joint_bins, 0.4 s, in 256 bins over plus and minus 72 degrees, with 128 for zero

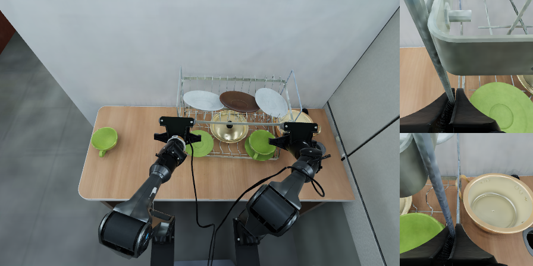R joints -48 77 -43 60 37 -84, 312 -301 161, 76 -1 -64, -3 -100 -2, 4. L joints -21 68 -36 41 21 -51, 324 100 163, 76 -1 -65, -2 -100 0, 4. Camera -141 29 936, 51 -1 -86, 1 -100 1

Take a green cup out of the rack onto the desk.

134 127 129 126 124 133 0 136 127 129 117 124 144 0
